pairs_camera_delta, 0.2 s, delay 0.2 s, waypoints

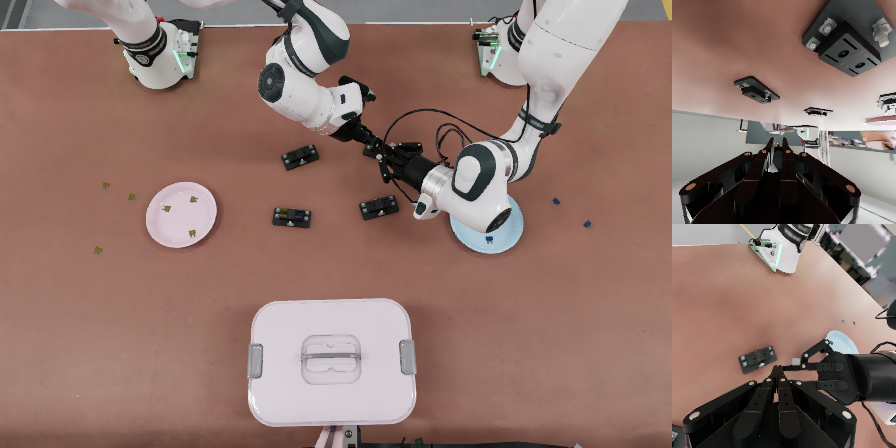R 100 -203 1037, 62 15 77, 62 51 -60, 3. L 113 -185 1047, -61 -51 61, -73 66 -19, 16. Camera 1034, -2 -35 -94

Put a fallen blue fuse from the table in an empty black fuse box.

R: position x=-1 y=-1 z=+0 rotation rx=+0.1 ry=+0.2 rz=+0.6 grip=-3 | L: position x=-1 y=-1 z=+1 rotation rx=-0.2 ry=+0.1 rz=+0.1 grip=+13
